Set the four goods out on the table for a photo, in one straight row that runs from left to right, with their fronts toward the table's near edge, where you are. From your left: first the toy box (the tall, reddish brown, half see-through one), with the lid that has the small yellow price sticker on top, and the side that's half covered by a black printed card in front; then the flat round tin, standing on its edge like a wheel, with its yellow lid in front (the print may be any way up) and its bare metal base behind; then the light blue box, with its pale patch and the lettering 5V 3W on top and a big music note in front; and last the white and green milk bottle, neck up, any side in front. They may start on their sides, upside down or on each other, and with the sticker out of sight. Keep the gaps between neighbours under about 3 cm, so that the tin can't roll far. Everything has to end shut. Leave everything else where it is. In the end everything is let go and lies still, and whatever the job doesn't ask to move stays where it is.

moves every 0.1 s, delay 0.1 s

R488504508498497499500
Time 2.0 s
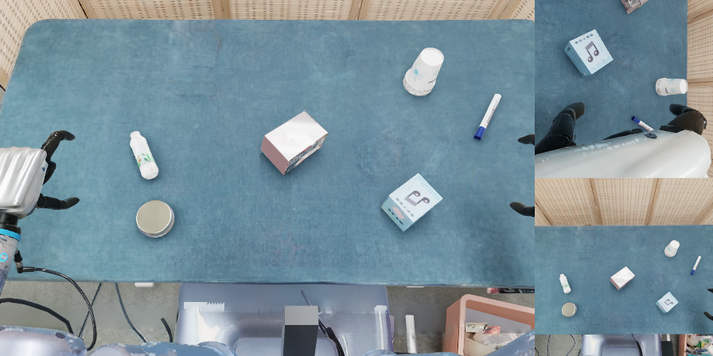C566 R606662324461576552497443582098e631599247 L418666325536579549500447585096e392599249

R477508517496494498500
R477507516496494499500
R477507516496494499500
R474509519495493498500
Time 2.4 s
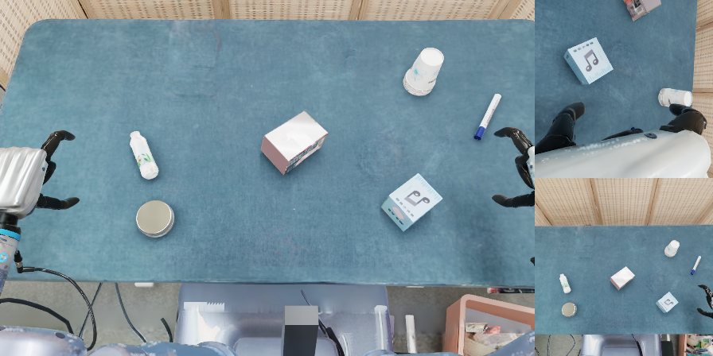C566 R598665330459580544490448585098e630598253 L418666325536579549500447585096e392599249

R470509521495492499500
R471509521495492499500
R471510521494492498500
R470509520495492498500
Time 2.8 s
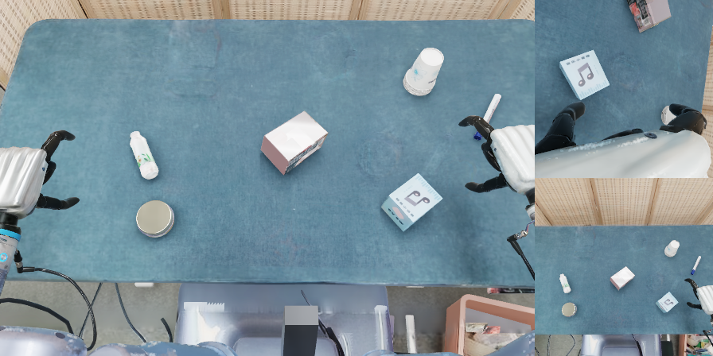C566 R588669337457583535481454587098e629597261 L418666325536579549500447585096e392599249

R470509520495492498500
R470510521495492498500
R471509521495493498500
R471509521495493498500
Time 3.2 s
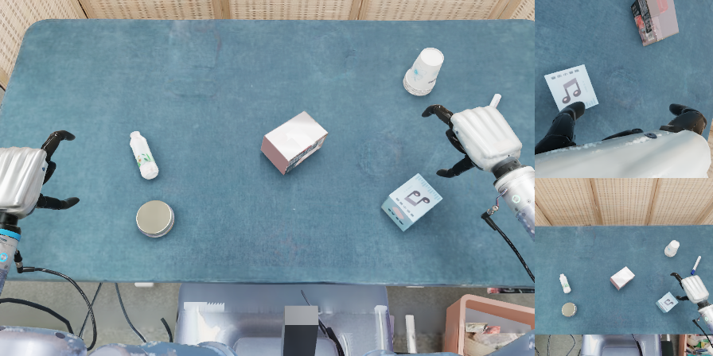C566 R575673346456587522469462587098e625597272 L418666325536579549500447585096e392599249

R471510521495492498500
R471509521495492498500
R471509521495492497500
R471510522495492498500
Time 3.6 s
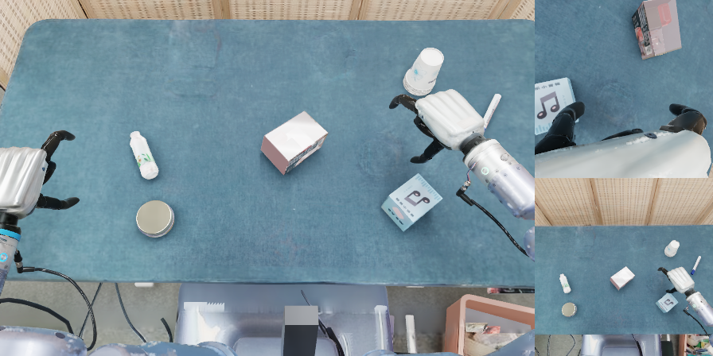C566 R565677353457589512460469586098e620596280 L418666325536579549500447585096e392599249

R471510521495492498500
R472510521495492497500
R470509522495492497500
R471509522496492497500
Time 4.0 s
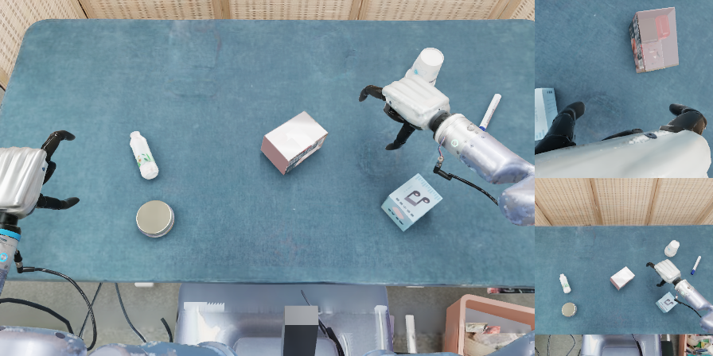C566 R552682362459591499449478583098e611597290 L418666325536579549500447585096e392599249

R471510521496492497500
R473511521495492497500
R475510519496493497500
R485507514499495496500
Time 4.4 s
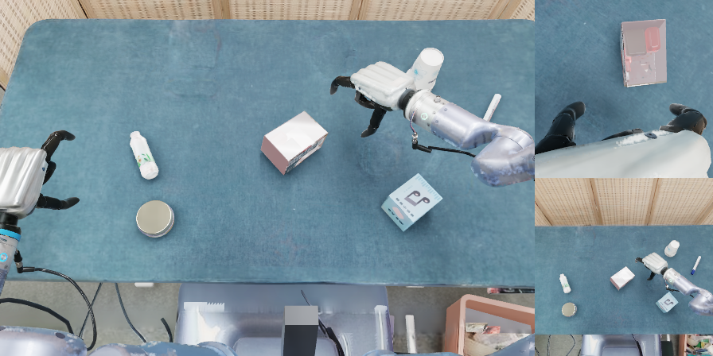C566 R541685370461591488441485579098e600599298 L418666325536579549500447585096e392599249

R487506510499496497500
R488506510498496498500
R487505510498496498500
R490504509499496498500
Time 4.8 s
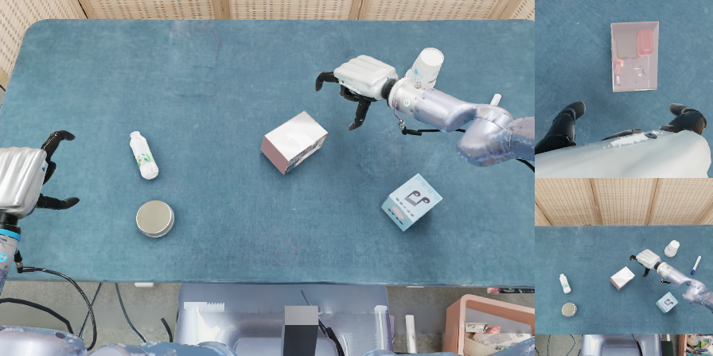C566 R536688373463592483437489577098e592600302 L418666325536579549500447585096e392599249

R492503507500497498500
R494503506500498498500
R493502505499498500500
R494502505
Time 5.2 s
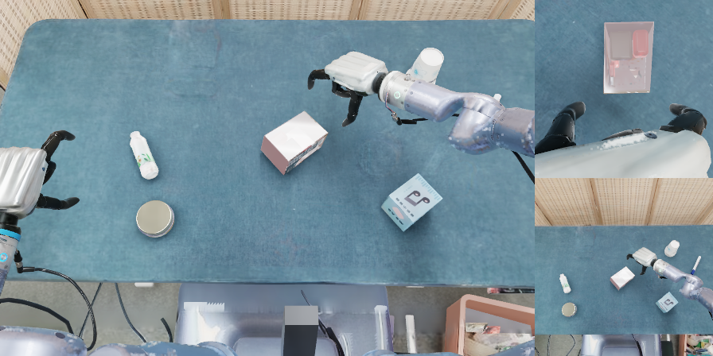C566 R533689375465591480435491575098e587602304 L418666325536579549500447585096e392599249

R494502505500498499500
R494501504
R497500503
hold
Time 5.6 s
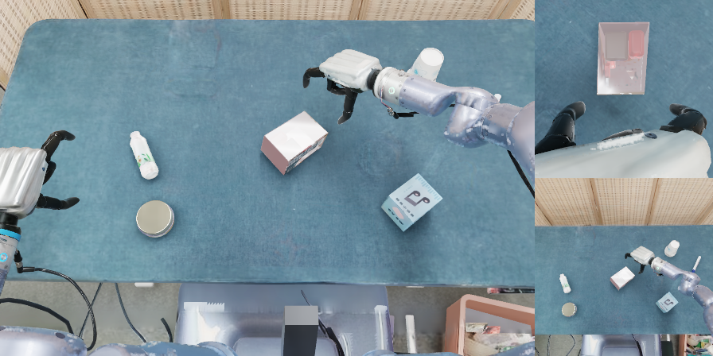C566 R531689377466592480433491574098e584604305 L418666325536579549500447585096e392599249

hold
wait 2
R496514495500499500500
R493528490
R494527488
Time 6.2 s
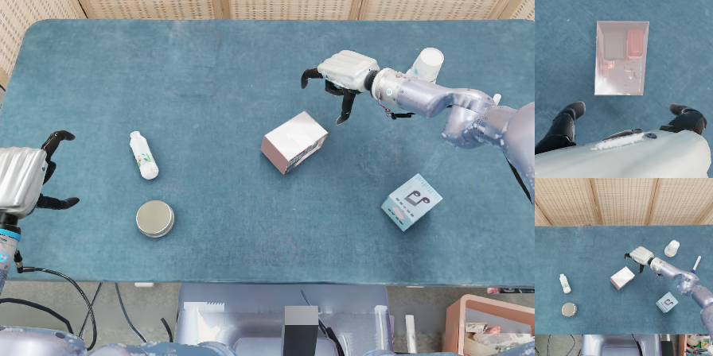C566 R529694375467592480432491573098e582608304 L418666325536579549500447585096e392599249

R493523492
R492522497
R494519496
R496513496
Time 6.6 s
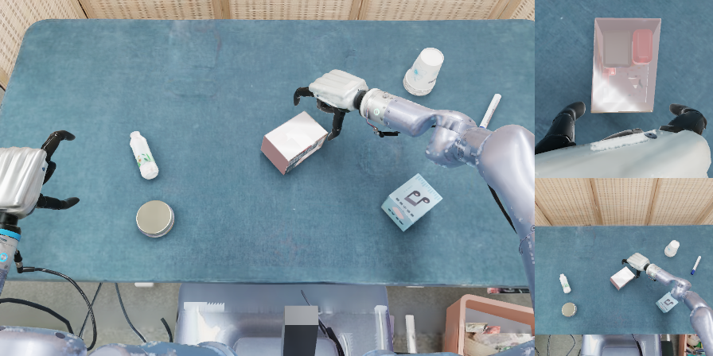C566 R527702373466592479432491573098e580615302 L418666325536579549500447585096e392599249

R498510499
R499507498500500500460
R501503499500500499460
R502500500500500499476
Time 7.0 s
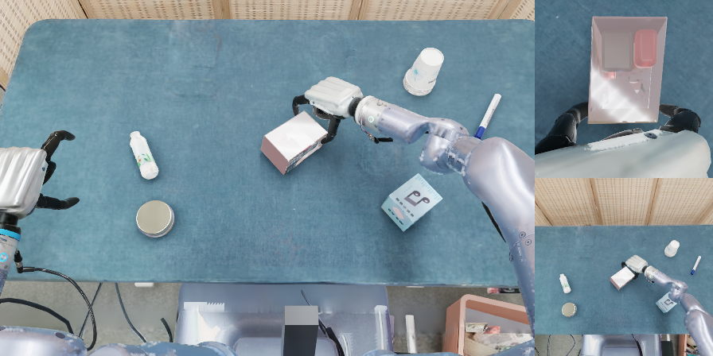C566 R525705372466592479432492573074e577619301 L418666325536579549500447585096e392599249

R501500501500501500486
R501500501500501500486
R501500500500500500486
R500495500
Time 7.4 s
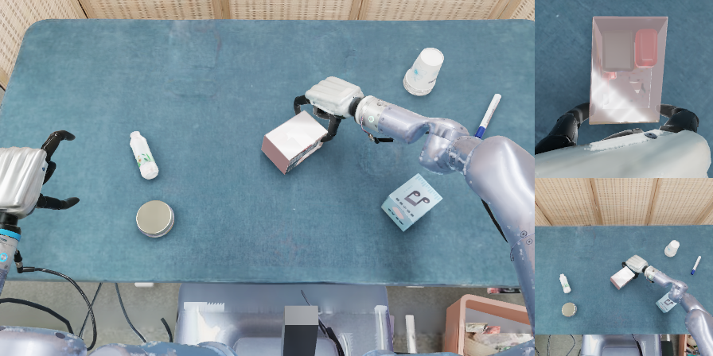C566 R526705372466592479432492573071e578618302 L418666325536579549500447585096e392599249

R500489500
R500481501
R499475501
R499483502
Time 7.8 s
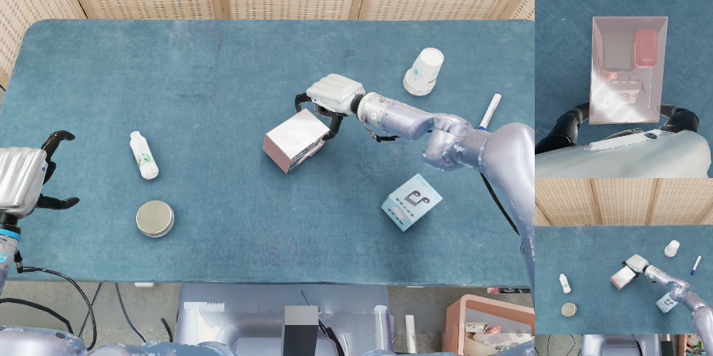C566 R526701372468592479432492573071e580614303 L418666325536579549500447585096e392599249

R498492501
hold
hold
R499499502
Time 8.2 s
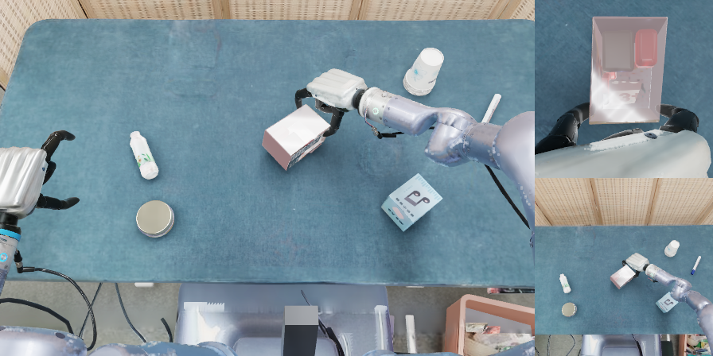C566 R526698372467592479432492573071e582610304 L418666325536579549500447585096e392599249

R499499501
hold
hold
hold
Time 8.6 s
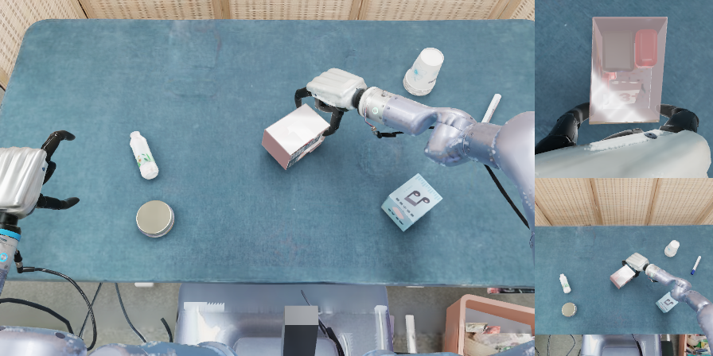C566 R526698372467592479432492573071e582610304 L418666325536579549500447585096e392599249

hold
R498494499506499496490
R496490497511497493490
R493485492511498494490
R494486492513497492490
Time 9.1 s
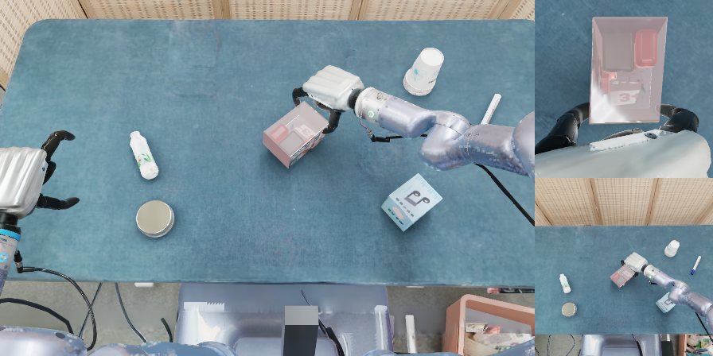C566 R525695372476597491428489569071e586607303 L418666325536579549500447585096e392599249

R493485491513497493490
R492485492513497493490
R493485492513497493490
R493484492514496492490
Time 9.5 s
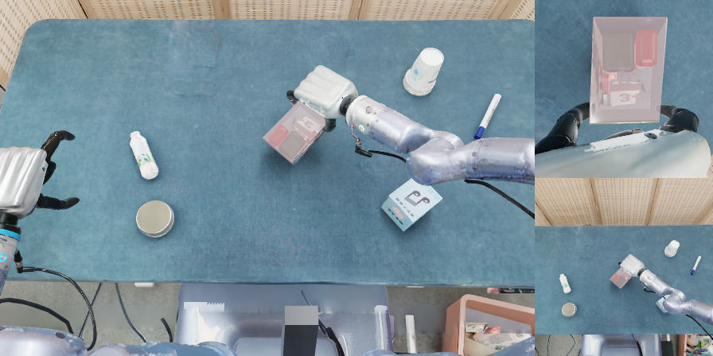C566 R524690370490599511423485562071e592606301 L418666325536579549500447585096e392599249

R493485492515496491490
R493486492515496491490
R492487492515496491490
R492487492515495491490
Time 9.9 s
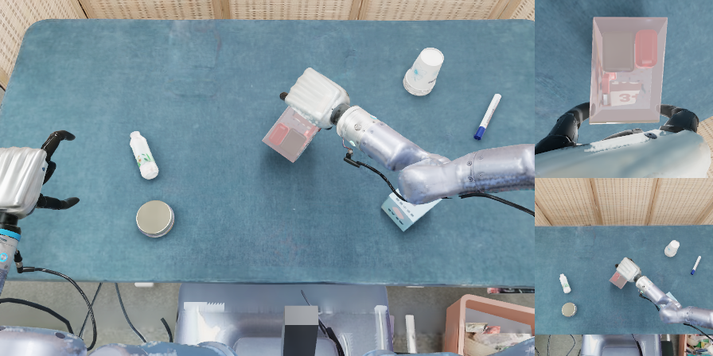C566 R522684368503594533417484554071e591604302 L418666325536579549500447585096e392599249

R490489490514495491490
R491490489515495491490
R489496488515495491490
R488501487515495490490
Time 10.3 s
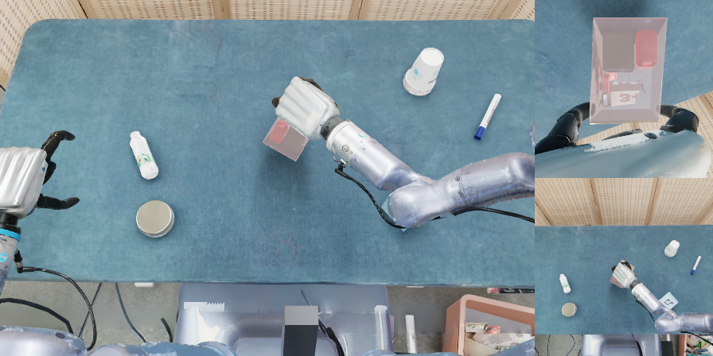C566 R519679364514582556411486543071e586607303 L418666325536579549500447585096e392599249

R489508488515495490490
R491512490516495491490
R495515494516496490490
R497517495515496490490
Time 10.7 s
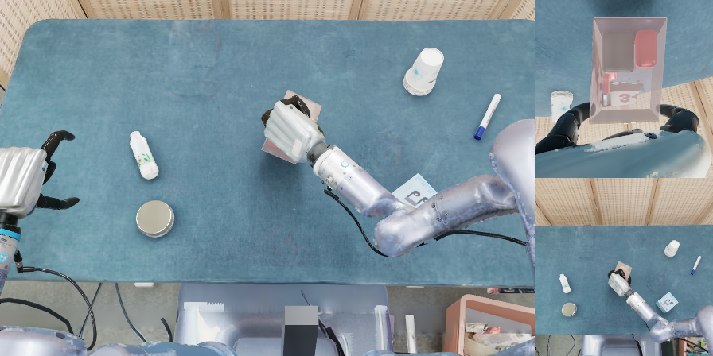C566 R515682361520567572407489535071e581615302 L418666325536579549500447585096e392599249

R497517496516495490490
R498517496516495490490
R499510497510497494490
R499508498508498494490
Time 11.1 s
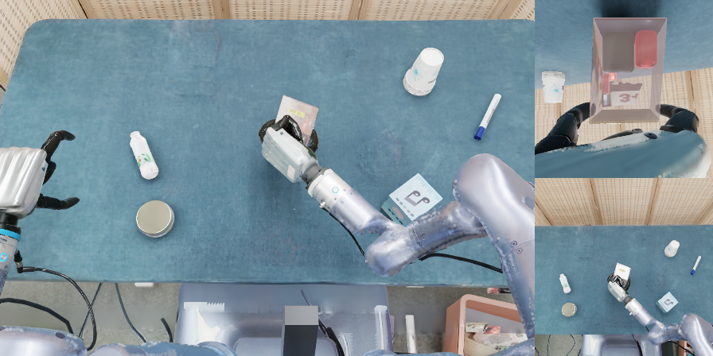C566 R514689359523547585404496528071e575627297 L418666325536579549500447585096e392599249

R499508500510497494490
R499511498509497494490
R500508498506498496490
R500507499503499499490
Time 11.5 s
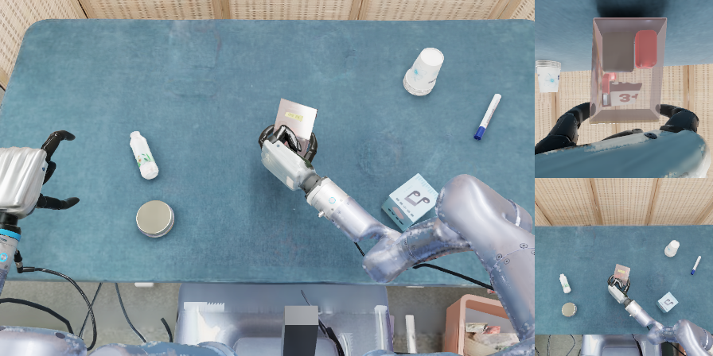C566 R514691360523536590403500525071e573632294 L418666325536579549500447585096e392599249

R500507499
R500507499
R500506499
R500503499501500499532
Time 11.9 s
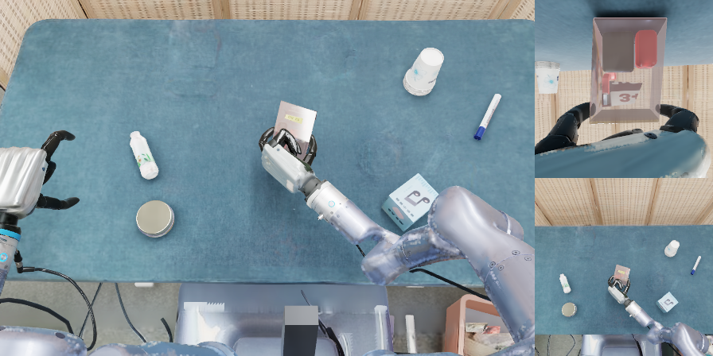C566 R514694360523535591403499525071e571635292 L418666325536579549500447585096e392599249

R499501499501500499532
R499501499500500499517
R500501499500500499505
hold
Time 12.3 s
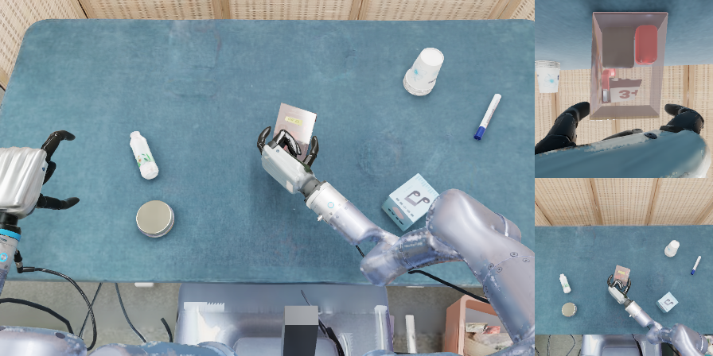C566 R514694360523534591403500525087e571635291 L418666325536579549500447585096e392599249

hold
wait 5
R497495486499500501500
R493489473
R494491477498501502500
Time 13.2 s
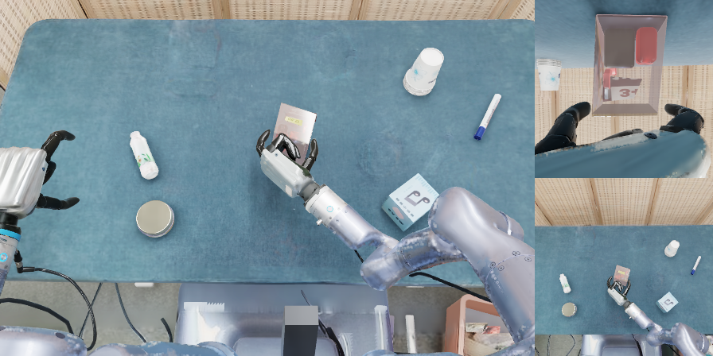C566 R512692354523533591403501524088e573634292 L418666325536579549500447585096e392599249

R508491480494505505500
R519488478490509507500
R515490483491508507500
R520494487492508507500
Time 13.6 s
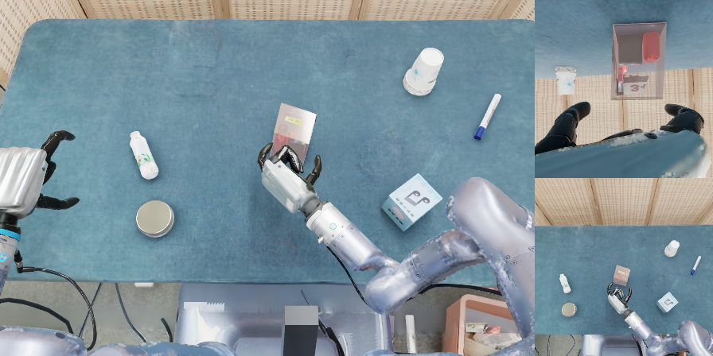C566 R516689346527543586405498530088e577632293 L418666325536579549500447585096e392599249

R530496487491509507500
R527497490492507505500
R528499492492507505500
R532501491490509506500
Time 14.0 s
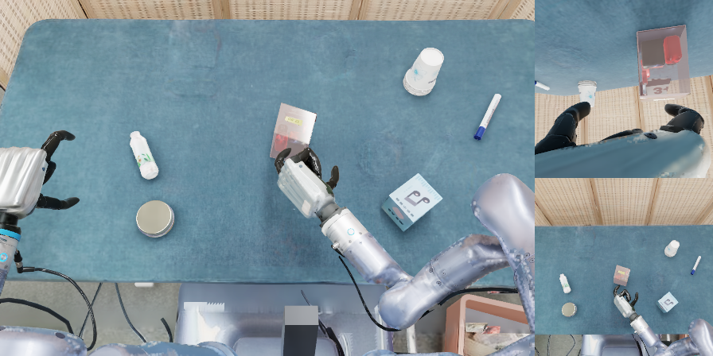C566 R526688341531556577409494541088e585630293 L418666325536579549500447585096e392599249

R528501493492508505500
R528502493492508505500
R533504491490509507500
R529503494492508505500
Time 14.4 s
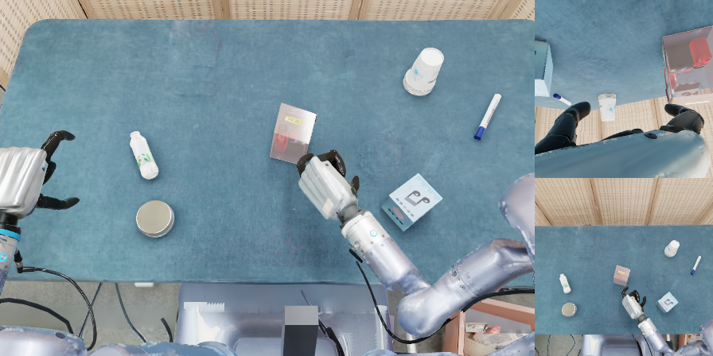C566 R536689338533567567414493550088e592627292 L418666325536579549500447585096e392599249

R528504494493507505500
R531505492491508507500
R528505494492507504500
R528505494492507504500
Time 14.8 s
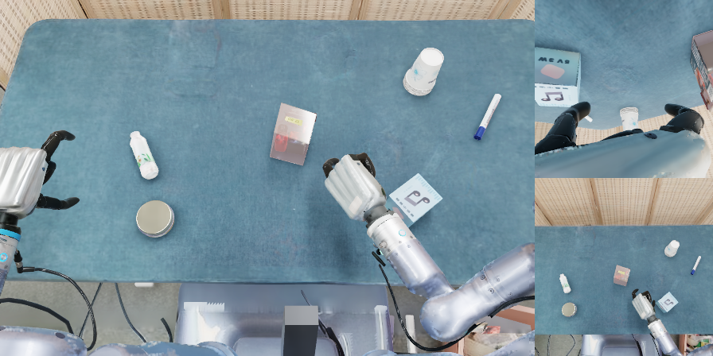C566 R549691335534577553421493561088e601623289 L418666325536579549500447585096e392599249

R531507491490509506500
R529506494492508504500
R527506493492507504500
R526506492492507505500
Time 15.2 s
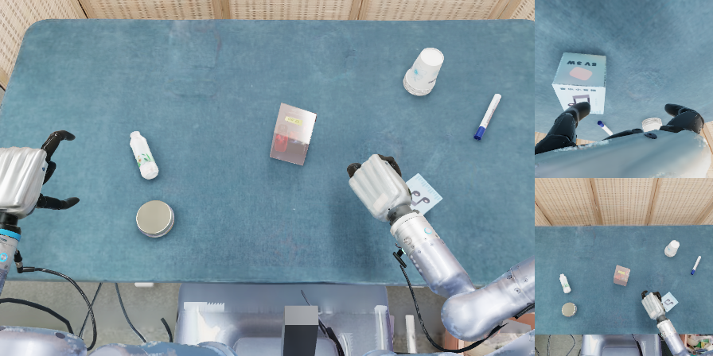C566 R558693332532586540428495569088e607618287 L418666325536579549500447585096e392599249

R528506493493507504500
R516504496496504502500
R513503497496503502500
R512503495496503503500
